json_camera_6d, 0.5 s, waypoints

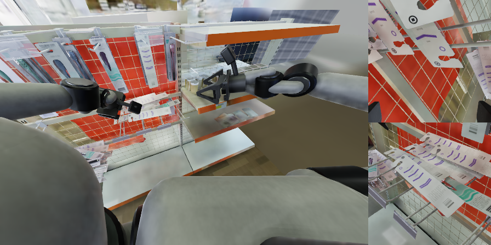R 70 -129 402, -88 -4 47, 37 -67 64, 89. L -303 -54 495, -30 25 92, -13 95 -30, 61. Base. Camera 1222, 0 -69 -72
{"right": {"position": [0.070, -0.129, 0.402], "rotation": [-0.289, -0.743, -0.604, 0.375, -0.668, 0.643], "gripper": 0.089}, "left": {"position": [-0.303, -0.054, 0.495], "rotation": [0.946, 0.206, 0.251, -0.128, 0.947, -0.296], "gripper": 0.061}, "base": [0.000, 0.000, 0.000]}

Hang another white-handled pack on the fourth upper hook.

{"right": {"position": [0.070, -0.129, 0.402], "rotation": [-0.288, -0.743, -0.604, 0.375, -0.668, 0.643], "gripper": 0.089}, "left": {"position": [-0.224, -0.056, 0.581], "rotation": [0.965, -0.217, 0.145, 0.259, 0.866, -0.427], "gripper": 0.063}, "base": [0.000, 0.000, 0.000]}
